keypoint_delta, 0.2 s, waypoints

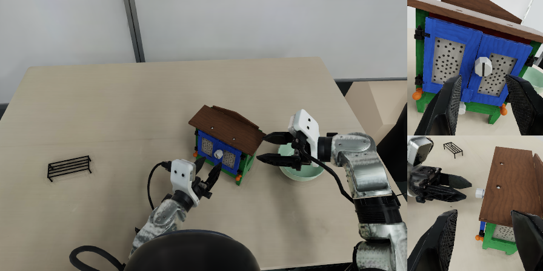R 142 460 336, -86 40 32, 36 1 93, 49. L 31 532 346, 54 -1 84, 81 -27 -52, 41. Camera 671, 2 78 63, 100 -2 0

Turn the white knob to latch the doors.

R501499499498498497502497505 L500500500496501502504499498
